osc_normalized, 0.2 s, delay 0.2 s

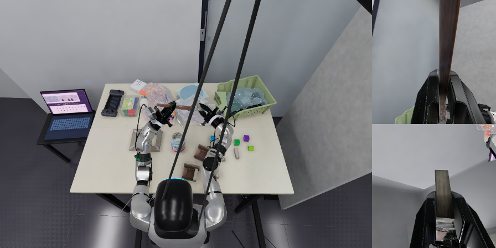R 477 -94 313, 77 63 8, -27 43 -86, 17. L 414 23 410, 47 -66 59, -86 -50 13, 7. Camera -97 -40 1034, 55 1 -84, 0 -100 -1

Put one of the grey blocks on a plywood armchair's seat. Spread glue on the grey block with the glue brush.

[-0.021, -0.008, -0.006, 0.011, 0.005, -0.013, 1.00, 0.022, 0.002, -0.012, -0.002, 0.001, -0.007, 1.00]
